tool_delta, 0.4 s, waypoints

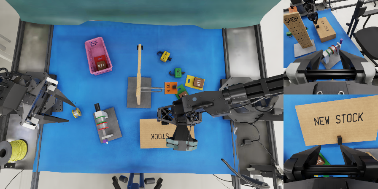R 137 667 22, 2 98 -18, -100 3 6, 50. L -227 523 44, 83 44 -34, -37 -1 -93, 43. Camera 771, 1 98 19, 100 -1 0

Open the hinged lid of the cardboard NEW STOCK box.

R501527499499501488499 L500500500500500500499
